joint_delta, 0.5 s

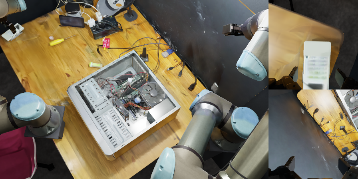R joints 60 -147 114 -84 -76 -26, 256 -349 623, 49 0 -87, 0 100 0, 88. L joints 113 -34 79 -135 -91 57, 615 836 61, 0 0 -100, 55 84 0, 77. Camera -298 -14 1329, 40 2 -92, 7 -100 1

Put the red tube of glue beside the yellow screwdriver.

L443475537487499417501
